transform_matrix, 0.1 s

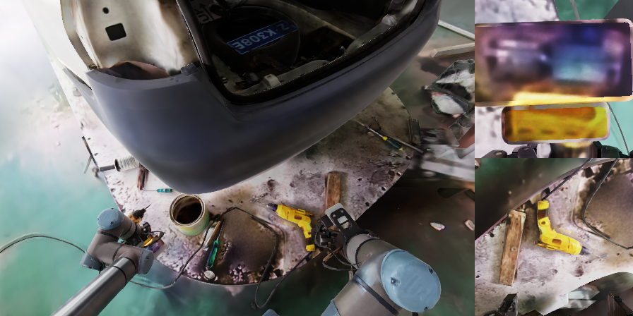R 374 -368 447, 50 -3 -87, 2 100 -3, 87. L 429 353 39, -1 0 -100, -71 70 1, 49. Camera 196 -100 1097, 54 1 -84, 1 -100 -1
right matrix: -0.867 0.018 0.497 0.374 0.002 0.999 -0.034 -0.368 -0.498 -0.028 -0.867 0.447; gripper: 0.087
left matrix: -0.700 -0.714 -0.009 0.429 -0.714 0.700 0.000 0.353 0.007 0.006 -1.000 0.039; gripper: 0.049

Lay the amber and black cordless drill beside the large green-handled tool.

left matrix: -0.700 -0.714 -0.002 0.429 -0.714 0.700 -0.001 0.355 0.002 0.001 -1.000 0.051; gripper: 0.009
